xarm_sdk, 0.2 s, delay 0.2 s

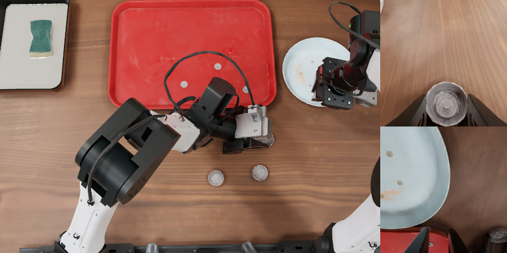R 349 -257 76, 9 22 -97, -99 12 -6, 17. L 267 -142 13, -10 -86 -50, -99 10 1, 35. Camera 17 29 913, 30 0 -95, -2 -100 0
right.set_servo_cartesian([348.9, -257.5, 76.4, -176.2, 13.4, -96.3])
right.set_gripper_position(153)
left.set_servo_cartesian([266.5, -141.9, 13.2, 178.4, -60.1, -94.6])
left.set_gripper_position(310)

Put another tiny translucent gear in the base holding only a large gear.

right.set_servo_cartesian([402.2, -311.7, 69.5, -176.9, 3.3, -96.5])
right.set_gripper_position(147)
left.set_servo_cartesian([266.8, -142.2, 13.3, 178.6, -60.1, -94.8])
left.set_gripper_position(264)
